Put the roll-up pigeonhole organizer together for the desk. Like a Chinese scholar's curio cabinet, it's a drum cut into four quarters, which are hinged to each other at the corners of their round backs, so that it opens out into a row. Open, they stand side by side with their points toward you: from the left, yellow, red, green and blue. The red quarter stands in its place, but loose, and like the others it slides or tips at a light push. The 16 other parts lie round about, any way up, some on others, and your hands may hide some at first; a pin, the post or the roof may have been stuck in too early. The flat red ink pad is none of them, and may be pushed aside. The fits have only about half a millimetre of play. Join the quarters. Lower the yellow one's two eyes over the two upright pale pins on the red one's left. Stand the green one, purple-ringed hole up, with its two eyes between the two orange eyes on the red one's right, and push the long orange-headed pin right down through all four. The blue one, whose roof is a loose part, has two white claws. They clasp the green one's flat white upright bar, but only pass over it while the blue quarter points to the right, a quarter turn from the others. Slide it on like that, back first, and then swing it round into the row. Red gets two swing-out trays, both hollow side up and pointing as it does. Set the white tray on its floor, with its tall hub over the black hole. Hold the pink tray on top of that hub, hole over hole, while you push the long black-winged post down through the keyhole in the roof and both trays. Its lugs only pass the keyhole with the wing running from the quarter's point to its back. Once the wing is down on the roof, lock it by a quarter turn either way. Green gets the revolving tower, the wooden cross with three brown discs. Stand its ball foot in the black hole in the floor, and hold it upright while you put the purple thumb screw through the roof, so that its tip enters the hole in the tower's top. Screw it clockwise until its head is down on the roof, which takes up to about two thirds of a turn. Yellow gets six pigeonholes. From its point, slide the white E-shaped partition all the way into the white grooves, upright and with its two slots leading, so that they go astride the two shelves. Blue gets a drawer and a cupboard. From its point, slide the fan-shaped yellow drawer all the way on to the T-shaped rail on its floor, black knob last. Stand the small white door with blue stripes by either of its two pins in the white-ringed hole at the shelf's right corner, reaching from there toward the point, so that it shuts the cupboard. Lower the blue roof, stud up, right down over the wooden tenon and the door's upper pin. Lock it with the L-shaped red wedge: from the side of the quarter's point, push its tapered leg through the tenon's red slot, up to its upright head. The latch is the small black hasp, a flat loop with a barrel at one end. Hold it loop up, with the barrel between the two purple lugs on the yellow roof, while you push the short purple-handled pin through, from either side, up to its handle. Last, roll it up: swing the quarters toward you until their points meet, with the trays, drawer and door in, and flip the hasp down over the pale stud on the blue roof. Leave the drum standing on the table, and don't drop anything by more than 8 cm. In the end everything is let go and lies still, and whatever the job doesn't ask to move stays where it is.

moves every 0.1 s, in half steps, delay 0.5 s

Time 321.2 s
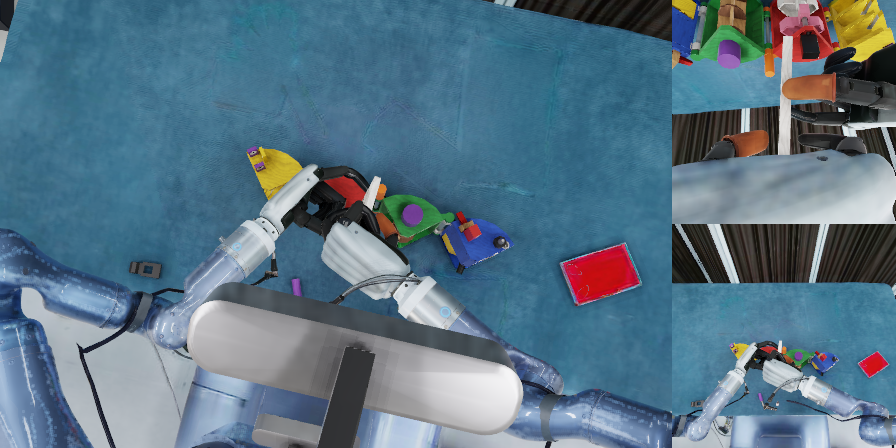C579 R507702292514566574404492525026e589644223 L505713295596493473528519594062e405663270

hold
R500502498500500500476
R500500498500500500476
hold
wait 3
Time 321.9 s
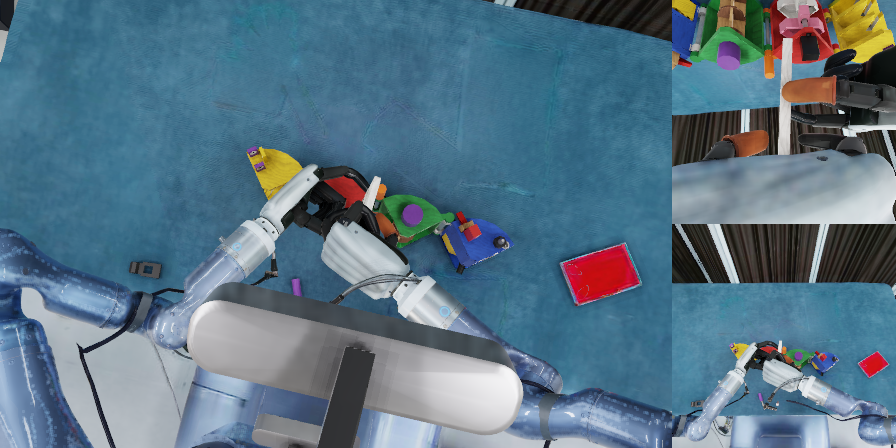C579 R507703292514566574404492525017e589644223 L505713295596493473528519594062e405663270

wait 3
L498500502500500500529
L498500502500500500529
L498500502500500500523
R503500503 L500500498500500500506
R503500503
hold
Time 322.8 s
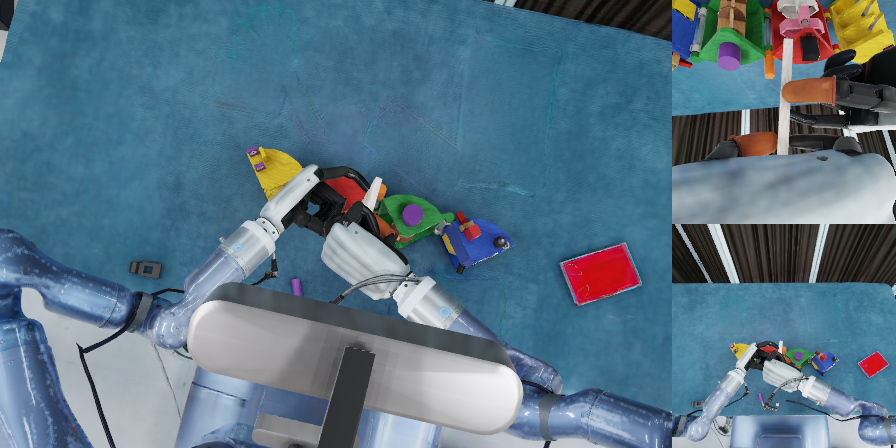C579 R507703292514566573404492526008e589644223 L505713295596493473528519594062e405663270

hold
hold
hold
hold
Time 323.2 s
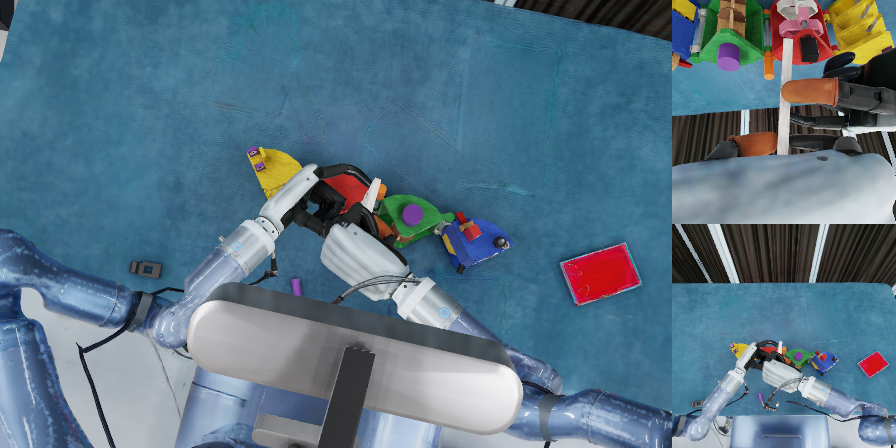C579 R506703292514566574404492525008e589644223 L505713295596493474527519594076e405662269

hold
L483502506
L465504510
L428508518504498509500
L404508522510496516500
R480498494500496500496 L386508520516490525500
R460496488498494498496 L378510513520488532500
R421498479498488498496 L374506512522486534500
R396498474498486498496 L372504513522484536500
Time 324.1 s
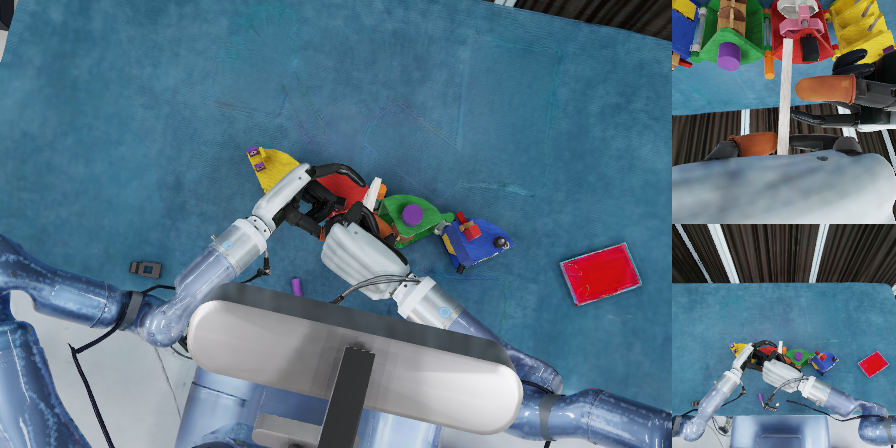C579 R507703292514566574404492525008e588644224 L501713296596493473528519594076e401661268

R384518475498486498496 L373506510523484538500
R387540480499490496496 L375506510525484537500
R400574492503498493496 L375506510525484537500
R410592502507502494496 L375506510525484537500
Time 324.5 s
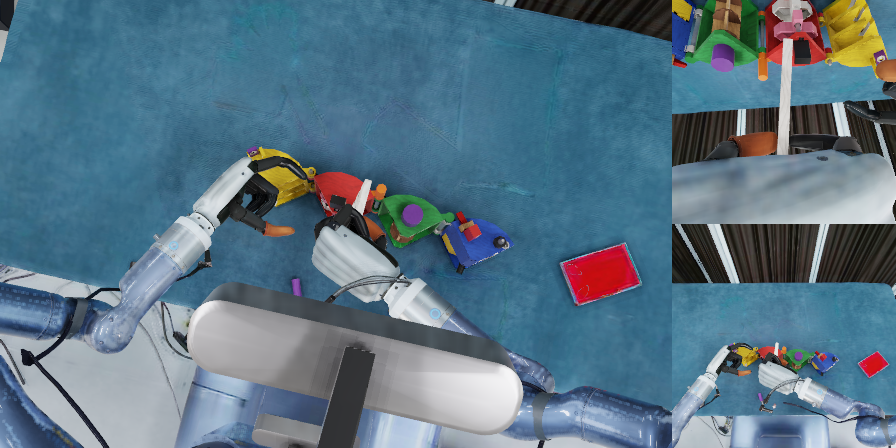C579 R501702291513566574403493523008e586644227 L479715299597514479519512597076e390652261

R431612512506508492496 L375506510523486538500
R445618519510510492496 L373506510523486538500
R460618521510512492496 L371506511525484539500
R468612520510512492496 L373506508525484537500
